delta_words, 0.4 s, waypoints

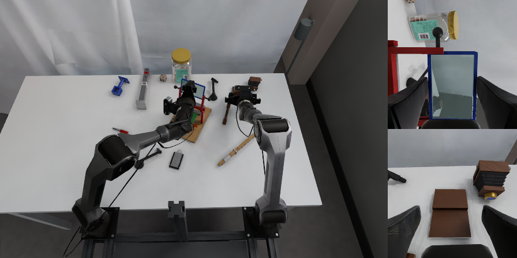R 238 909 722, 3 49 87, 100 1 -4, 83. L -7 758 621, 15 23 96, 9 -97 22, 69. Camera 951, 1 87 50, 100 -1 0

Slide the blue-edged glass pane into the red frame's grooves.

R right 0 open 1 L left 1 down 10 near 3 tipaway 0 close 41
